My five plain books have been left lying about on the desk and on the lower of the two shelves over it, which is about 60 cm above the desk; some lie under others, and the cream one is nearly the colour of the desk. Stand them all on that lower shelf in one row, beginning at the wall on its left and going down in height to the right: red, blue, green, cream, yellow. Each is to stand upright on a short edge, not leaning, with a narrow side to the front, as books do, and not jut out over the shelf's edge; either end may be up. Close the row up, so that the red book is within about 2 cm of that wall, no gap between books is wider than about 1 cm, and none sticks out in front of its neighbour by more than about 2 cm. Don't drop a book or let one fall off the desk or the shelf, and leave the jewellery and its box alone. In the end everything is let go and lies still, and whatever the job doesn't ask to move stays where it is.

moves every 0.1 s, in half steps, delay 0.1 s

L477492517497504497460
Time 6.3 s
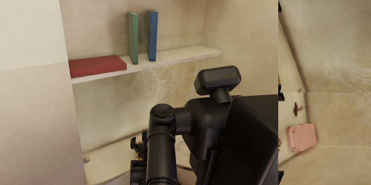C528 R621679467474528592596502527105e651626330 L508679451501528596600500499104e508627313

L455484533495506494460
L443470547497508497460e415518523
L464478531499504498464e425504520
L464476526497504500481
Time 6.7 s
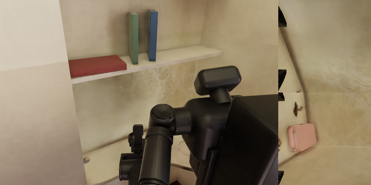C528 R621679467474528592596502527105e651626330 L499676457505530595600497496060e500629315

L454472529493506495490
L442460537495506497500
L463472524
L453454522495502497500
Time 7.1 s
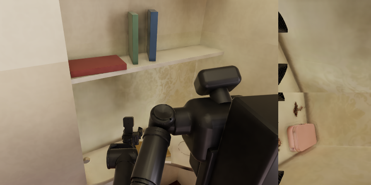C528 R621679467474528592596502527105e651626330 L490671462509534594600493493051e490629319

L436436523488502489500e434486528
L425402514493498495500e440470520
L432398495492494497500
L446398477490490498500
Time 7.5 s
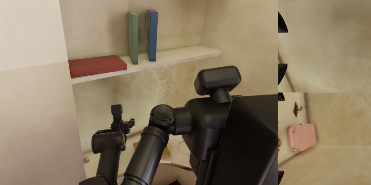C528 R621679467474528592596502527105e651626330 L479656464512541591598482496051e481625322

L457396468493488501500
L466398458495488504500
L470398452497488505500
L476400447498486507500
